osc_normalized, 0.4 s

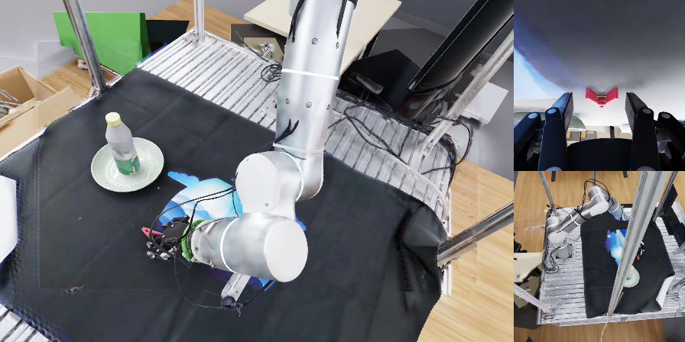R 693 -88 17, 0 -71 -71, 100 1 -1, 50. Camera 919 226 800, -56 -21 -80, -50 86 12

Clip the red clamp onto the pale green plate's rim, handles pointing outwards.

[0.005, -0.002, -0.008, 0.000, -0.011, 0.002, 1.00]
